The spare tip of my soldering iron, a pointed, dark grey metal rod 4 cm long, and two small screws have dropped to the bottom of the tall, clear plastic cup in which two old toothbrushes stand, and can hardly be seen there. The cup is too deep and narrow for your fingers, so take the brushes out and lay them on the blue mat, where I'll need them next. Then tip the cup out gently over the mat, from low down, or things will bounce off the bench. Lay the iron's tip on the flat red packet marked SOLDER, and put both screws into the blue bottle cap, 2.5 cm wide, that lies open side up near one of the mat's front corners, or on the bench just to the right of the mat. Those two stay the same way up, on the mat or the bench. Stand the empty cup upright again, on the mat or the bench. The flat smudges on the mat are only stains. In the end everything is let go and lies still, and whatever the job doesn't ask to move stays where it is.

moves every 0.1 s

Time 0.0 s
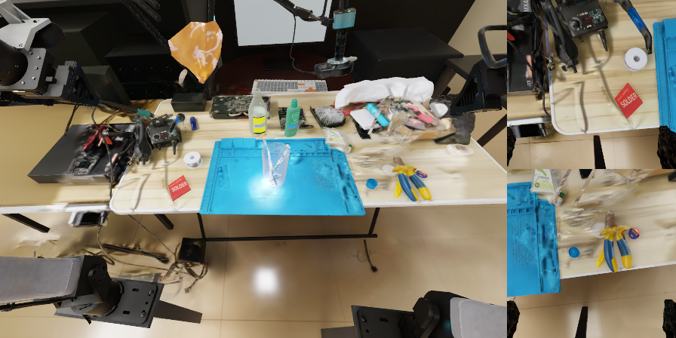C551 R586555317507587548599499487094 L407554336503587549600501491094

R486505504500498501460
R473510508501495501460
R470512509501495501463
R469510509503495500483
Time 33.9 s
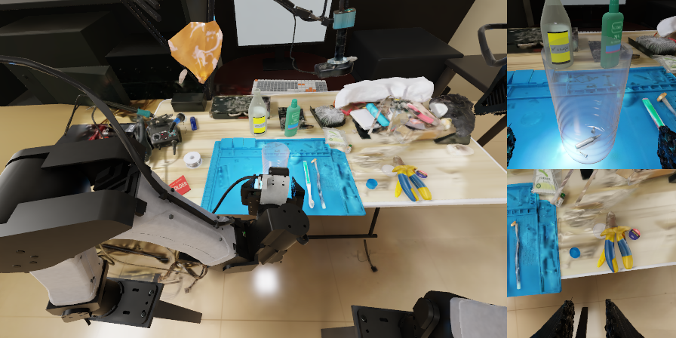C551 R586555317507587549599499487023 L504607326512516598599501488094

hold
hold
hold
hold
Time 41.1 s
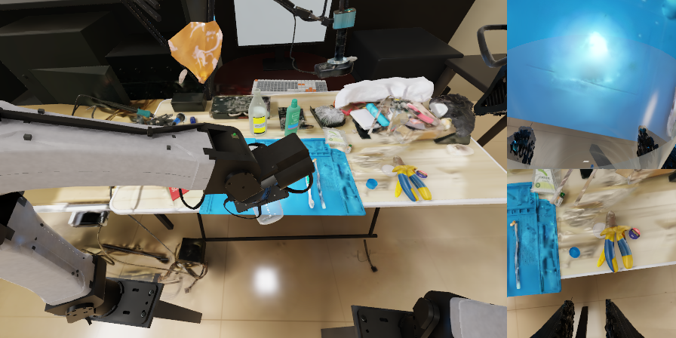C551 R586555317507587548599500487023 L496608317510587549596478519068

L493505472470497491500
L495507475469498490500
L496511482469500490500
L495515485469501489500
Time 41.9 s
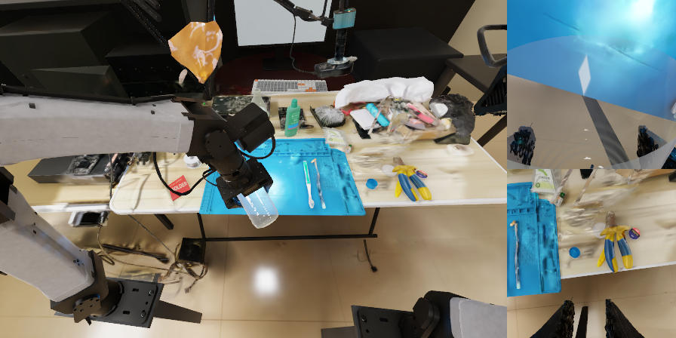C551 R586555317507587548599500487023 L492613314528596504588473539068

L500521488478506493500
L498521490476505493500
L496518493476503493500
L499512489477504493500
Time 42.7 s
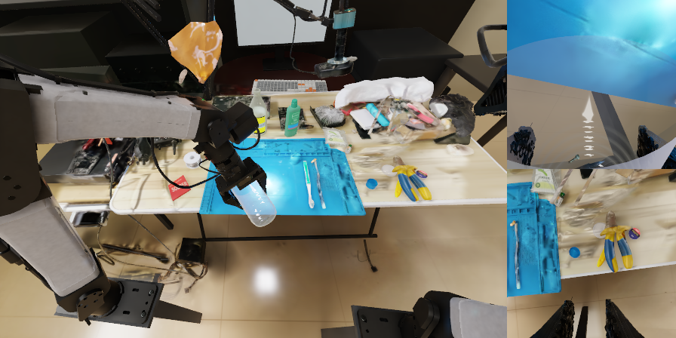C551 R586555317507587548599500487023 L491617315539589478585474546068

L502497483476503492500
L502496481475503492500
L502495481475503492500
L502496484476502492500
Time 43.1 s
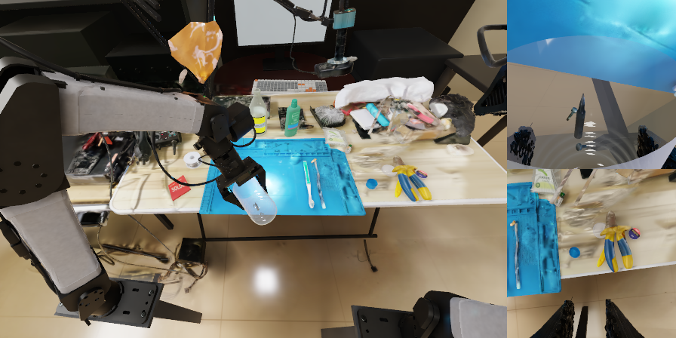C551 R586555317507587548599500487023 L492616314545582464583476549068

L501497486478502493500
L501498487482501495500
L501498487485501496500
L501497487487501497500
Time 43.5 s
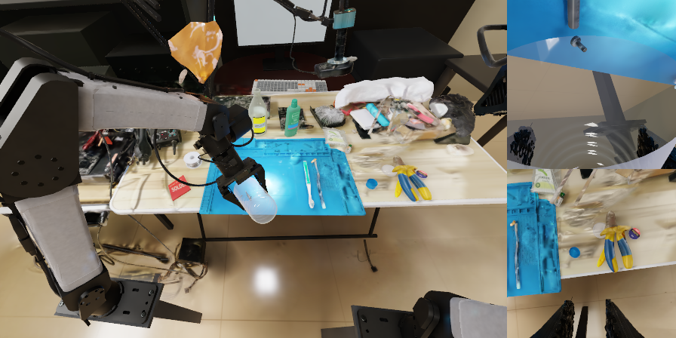C551 R586555317507587548599500487023 L492616314548577457583477551068

L500498488488501498500
L500499489489501498500
L499500489489501499500
L499500490491501499500
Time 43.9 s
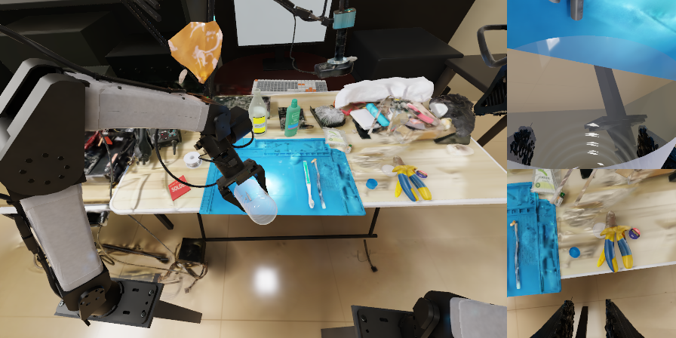C551 R586555317507587548599500487023 L492616312548574453583479552068

L499498493493500499500
L500497496496500499500
L501497498
hold
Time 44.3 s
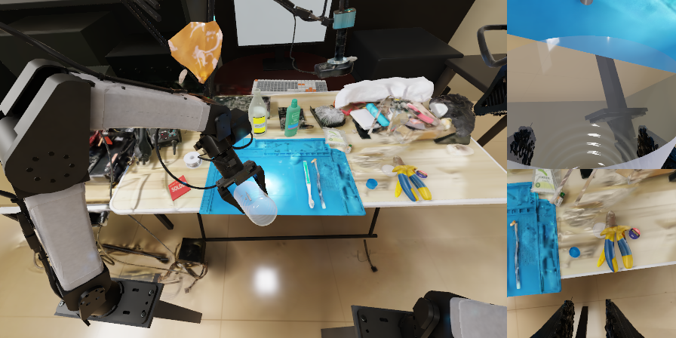C551 R586555317507587548599500487023 L492615311549571450583480553068

hold
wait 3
L501495498508499504500
L502490495514499508500
L502487496522498511500
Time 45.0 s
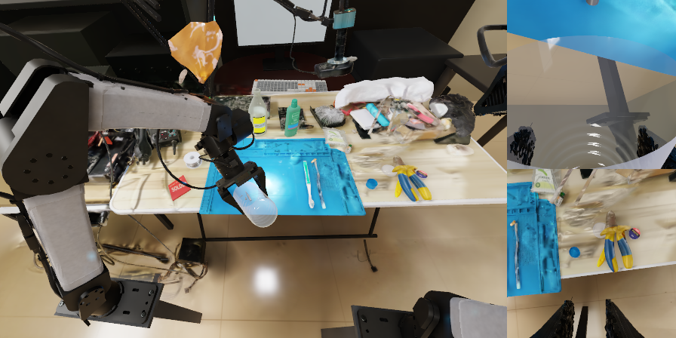C551 R586555317507587548599500487023 L492615311547573451583482553068

L503483497528498511500
L500486502530497511500
L498493506531495512500
L496497509531494513500
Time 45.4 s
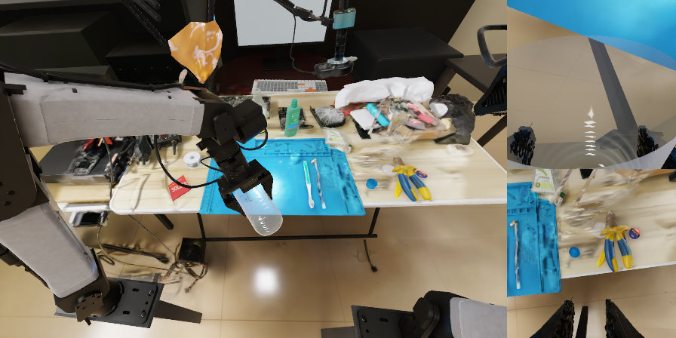C551 R586555317507587548599500487023 L494611306535589470587480544068

L497497509532495512500
L498493512534495511500
L499490515535496509500
L501488519535496508500
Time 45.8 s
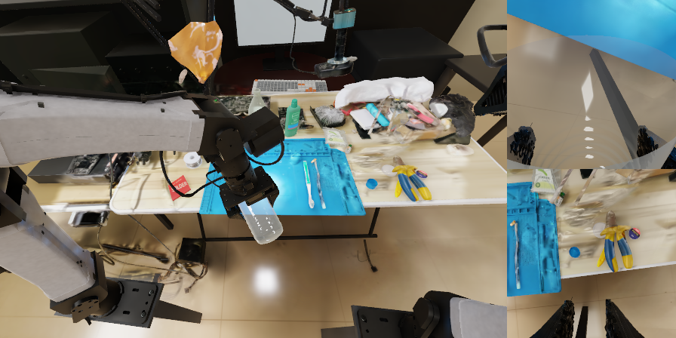C551 R586555317507587548599500487023 L494611304523597492591482537068

L502487524535497507500
L504485530536497506500
L506482534537498504500
L510479541538499503500
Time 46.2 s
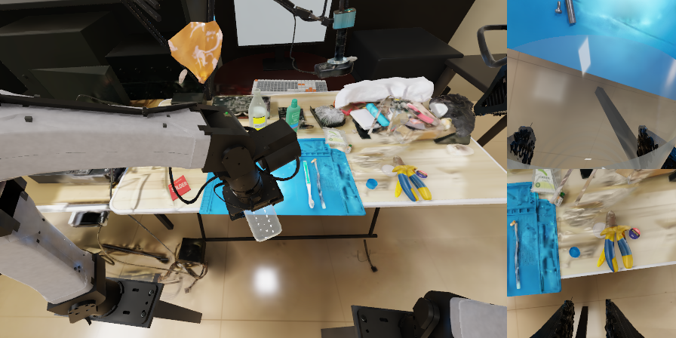C551 R586555317507587548599500487023 L494611307514598513594483530068

L513477545538501502500
L515476549538502502500
L518477551539503503500
L519478551539503503500
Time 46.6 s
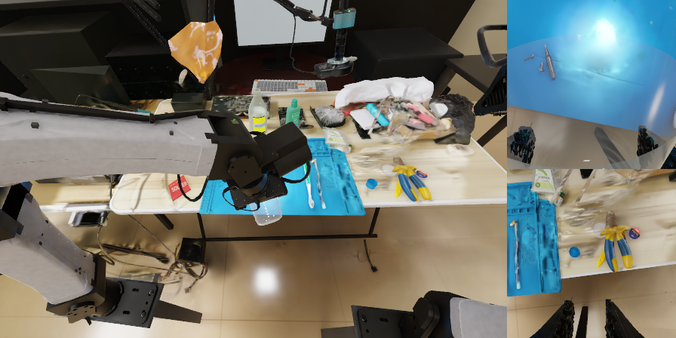C551 R586555317507587548599500487023 L496609317509591541596482519068

L519477549539503503500
L520473549539503503500
L519473548539503503500
L517474546539503504500
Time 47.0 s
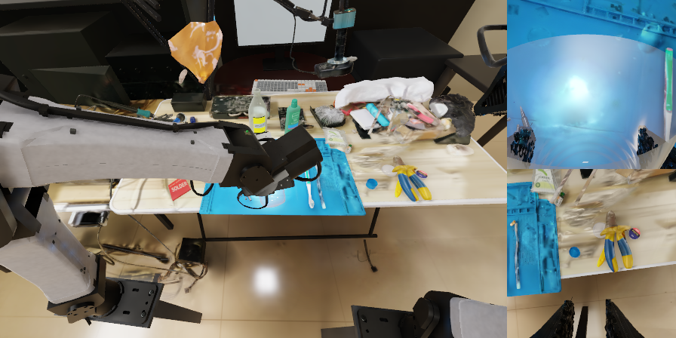C551 R586555317507587548599500487023 L500607327508579561598483509068

L515474544539503504500
L512476540537502504500
L510477538535501503500
L508475535532499502500
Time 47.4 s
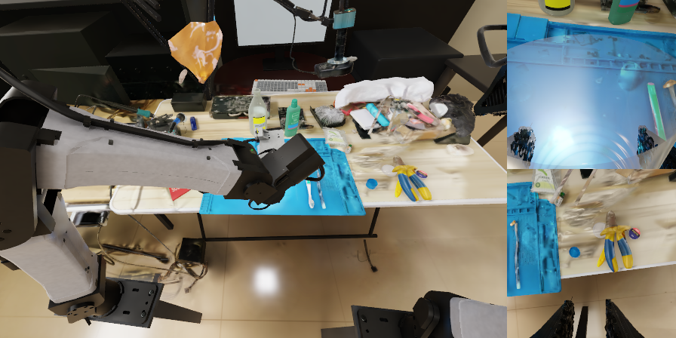C551 R586555317507587548599500487023 L505606337511559580599490494068

L507474533531498501500
L504473532529497500500
L500474530528496499500
L498474528526496499500
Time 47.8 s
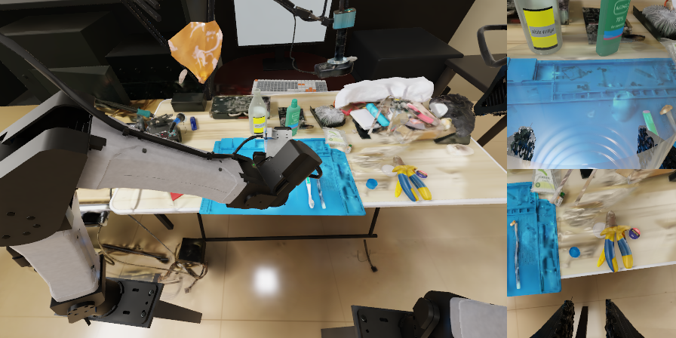C551 R586555317507587548599500487023 L508605344514543589599497487068

L498473526525495498500
L498472524524495497500
L496472522523495496500
L493481519521494495500
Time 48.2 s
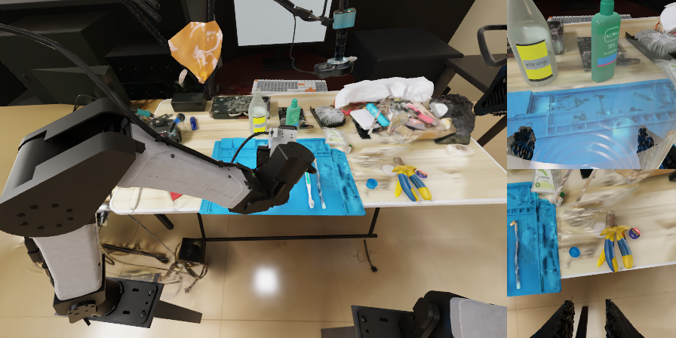C551 R586555317507587548599500487023 L511604350516529594598503483068

L491490517518494494500
L489499512514493494500
L488501507511493493500
L489498504509493492500
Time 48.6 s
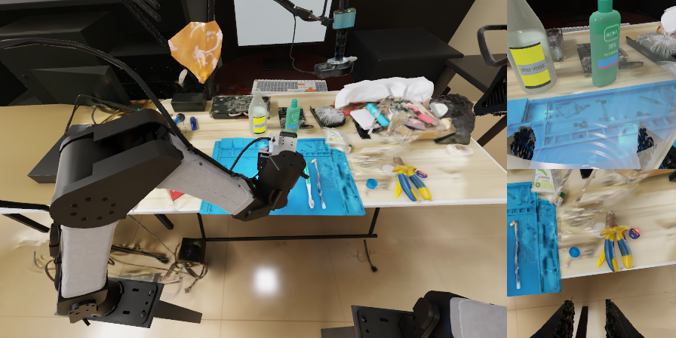C551 R586555317507587548599500487023 L511609353516522596598506482068

L488495503508493491500
L488494503507493492500
L487495502506492493500
L486496502505492494500
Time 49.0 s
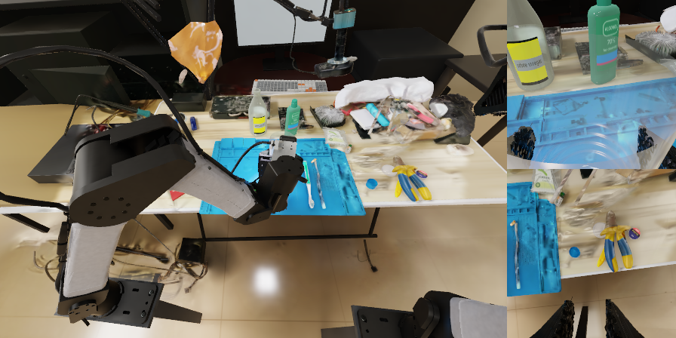C551 R586555317507587548599500487023 L512612353517520596598506482068

L486497502505492494500
L486498502505493495500
L486501502504493495500
L486501501504493496500
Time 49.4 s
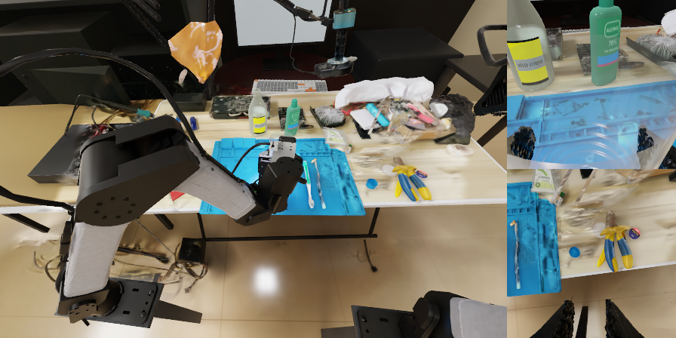C551 R586555317507587548599500487023 L512612354516519597598504483068

L486501501503493497500
L486501501503494497500
L486501501503494498500
L486501501503494498500
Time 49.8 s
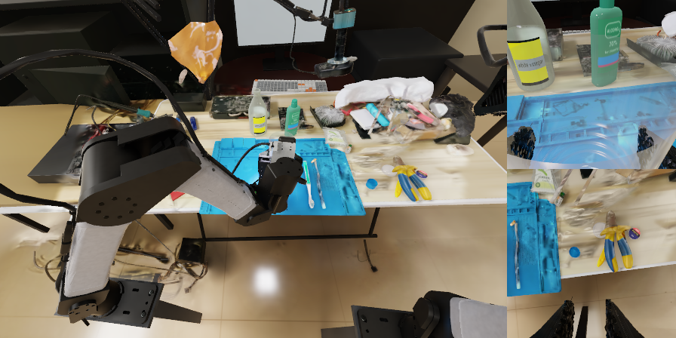C551 R586555317507587548599500487023 L511612354516518597598504483068

L486501500503494498500
L487500500502494498500
L489500501502494499500
L491500501501495500500
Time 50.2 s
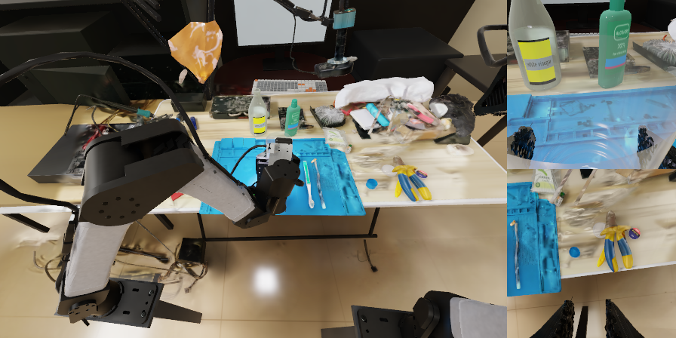C551 R586555317507587548599500487023 L509612354513516598599502487068

L495500501
L497500500
hold
hold
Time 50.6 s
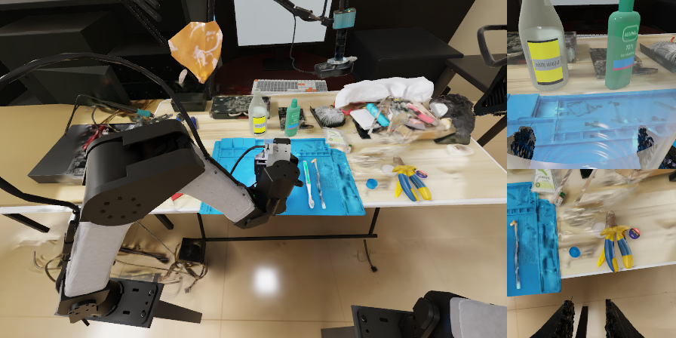C551 R586555317507587548599500487023 L508612354510515598599502489068

hold
hold
L501500500500501500526
L501500500500501500526
L502499500500501500516
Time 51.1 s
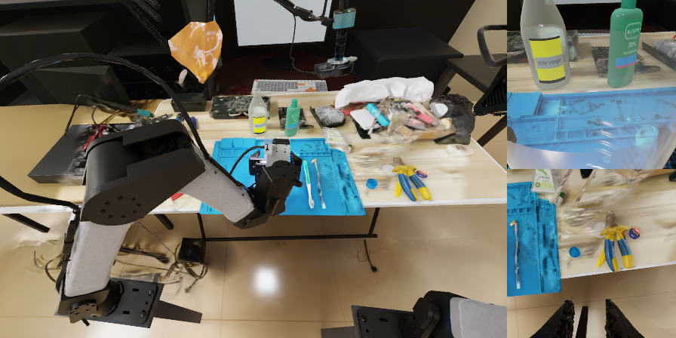C551 R586555317507587548599500487023 L507613354510516598599503490093

L504497500
L504497500
L504497500
L502494488
L499491477500500499500
L496489466
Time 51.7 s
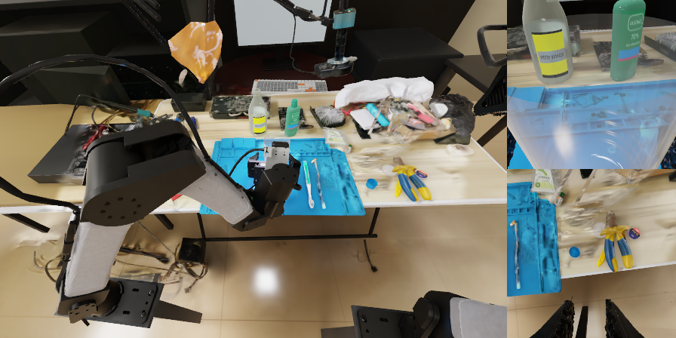C551 R586555317507587548599500487023 L506615351509518598599507490093

L496481458501499497500
L494473456499500494500
L489472458497500493500
L478474464494500494495
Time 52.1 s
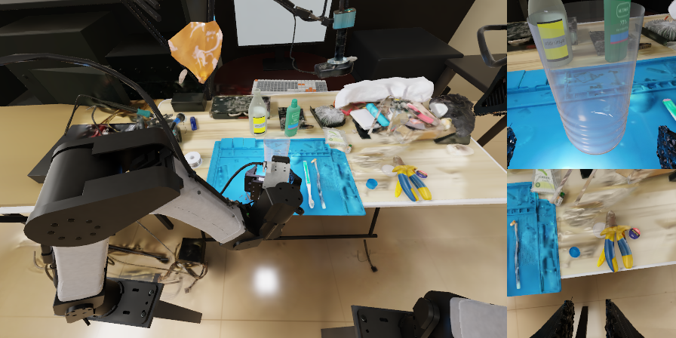C551 R586555317507587548599500487023 L504613338512521597599508486092

L469477468491499495495
L463480471489499497492
L462482471489500497492
L463486469488501498492
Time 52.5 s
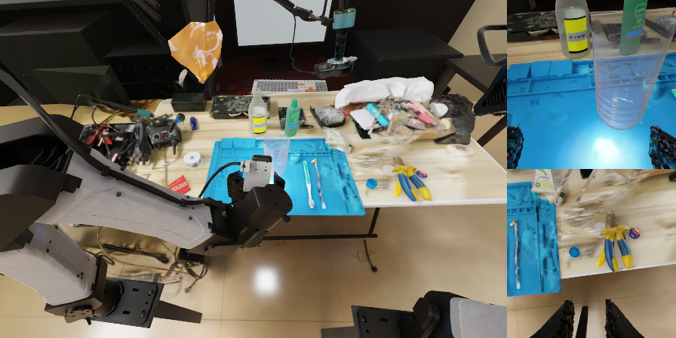C551 R586555317507587548599500487023 L493606330511529595599505487082

L464491468487503499492
L464492468486503499492
L463492468486503499492
L463494468485502499492
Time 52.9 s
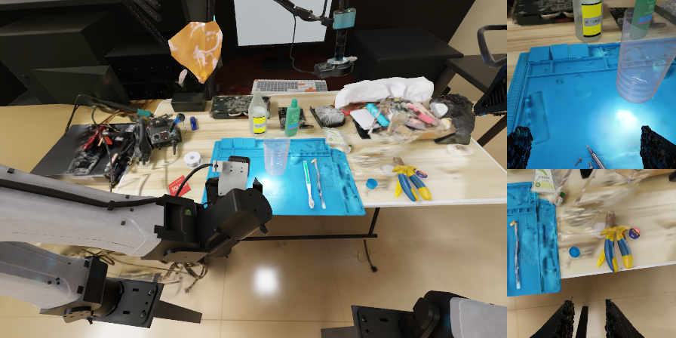C551 R586555317507587548599500487023 L483602322514540591599503484070

L463496468484502499492
L465501470481501499492
L466505471478500500492
L471507473475498499492
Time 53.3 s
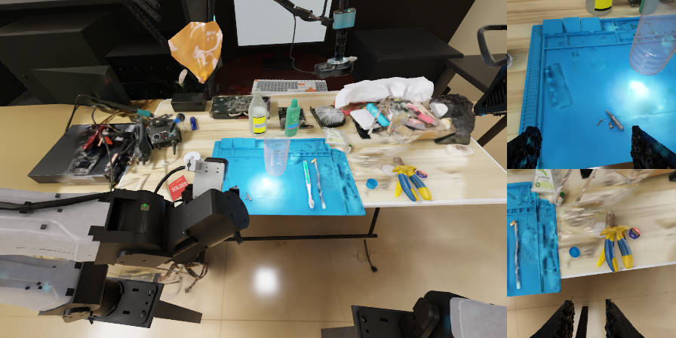C551 R586555317507587548599500487023 L474601315515552584599499483060

L476505475473497498492
L484500479472495495492
L487499483471493494492
L490501487471491494492
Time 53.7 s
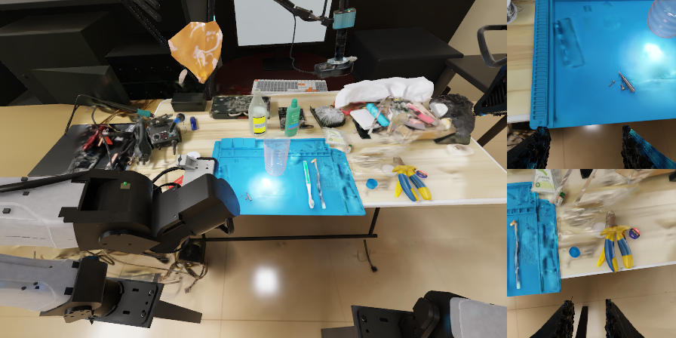C551 R586555317507587548599500487023 L468603310511574566599495489047

L494503489471490494492
L501507493472489495492
L506512496472489496492
L512516501473487497492
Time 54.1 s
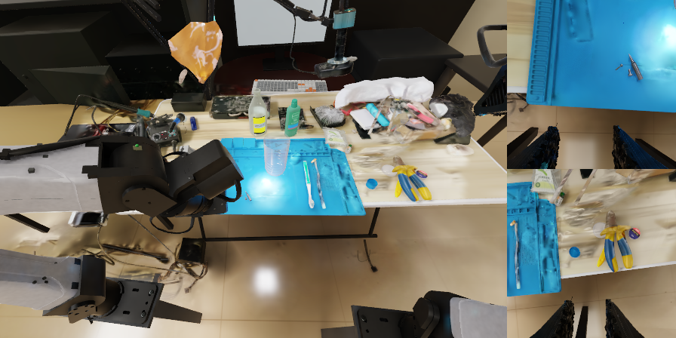C551 R586555317507587548599500487023 L469607311507588547599491504035

L517516505474486497492
L523517508474485497492
L525518510474484498492
L524517509475484498495
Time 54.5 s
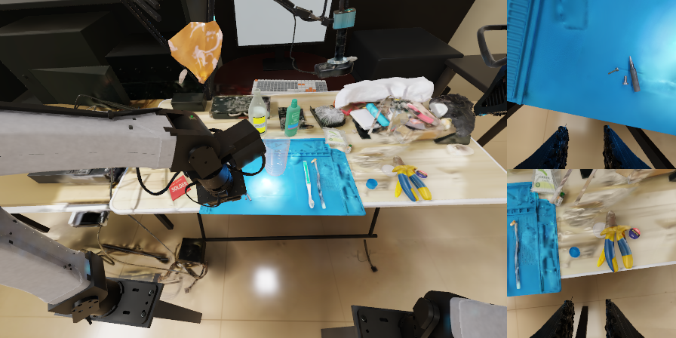C551 R586555317507587548599500487023 L476615318501597525598494521025

L521515506477485499500
L514509500481488499500
L511504499485491499500
L508501499488492500500
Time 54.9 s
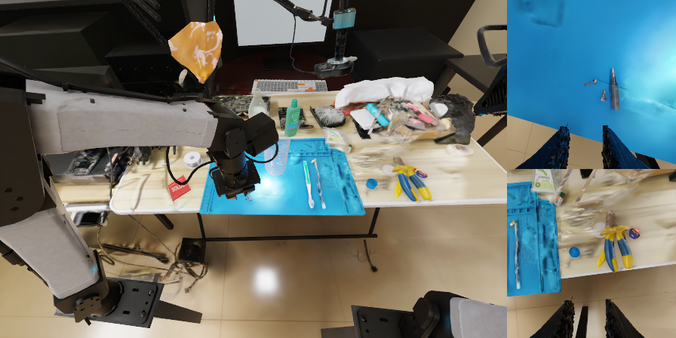C551 R586555317507587548599500487023 L482620322500600509595497532024

L507500501490493500500
L505501501492494500500
L503500499492495501500
L502499498493495501500
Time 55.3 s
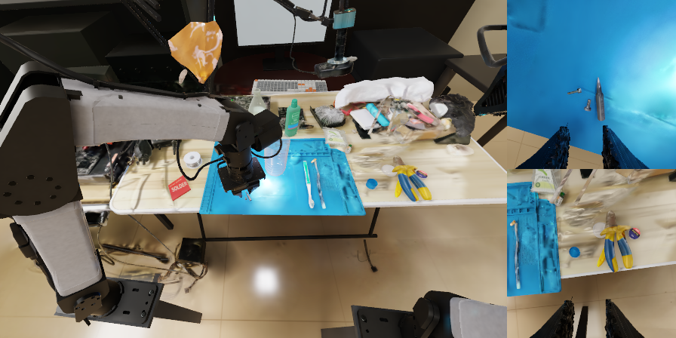C551 R586555317507587548599500487023 L484622324500600505594499535024

L503498499494495501500
L502498499494495501500
L502498499494495501500
L500498497494496500500
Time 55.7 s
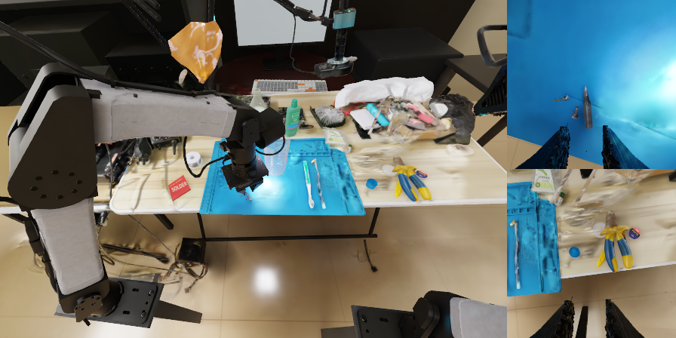C551 R586555317507587548599500487023 L486623326499600503593500538024

L498497494495497501500
L497496493495497501500
L498495493496498501500
L498495493496498501500
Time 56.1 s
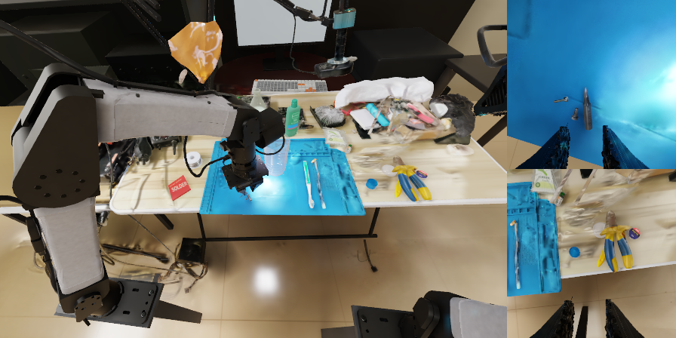C551 R586555317507587548599500487023 L486623326499600502592500538024

L498495494496498501500
L498497495496498501500
L498498496497498501500
L498500497
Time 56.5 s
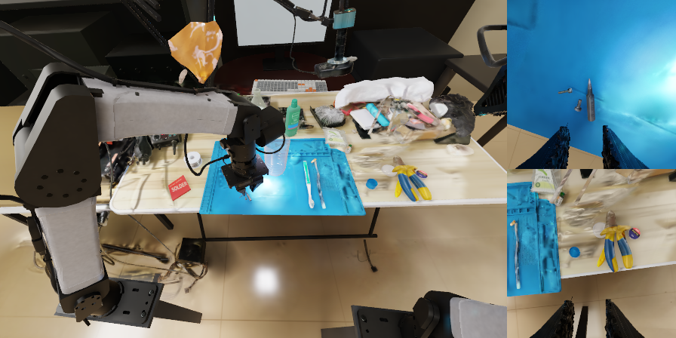C551 R586555317507587548599500487023 L486622325499600499592502540024

L499500498
hold
hold
hold
L503504499501493499500
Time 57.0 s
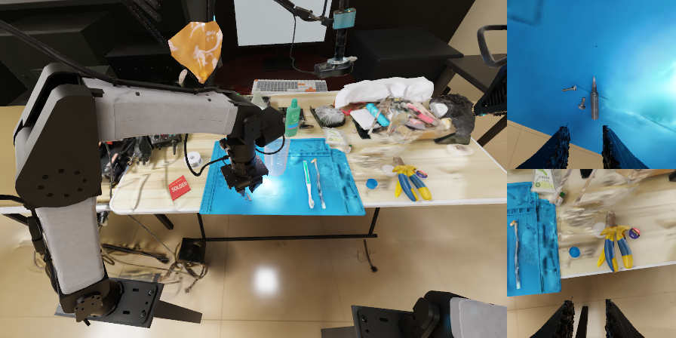C551 R586555317507587548599500487023 L486622325498600498591503541024

L505507498501486499500
L506513496501483499500
L507517496501483499500
L506517496501488499500
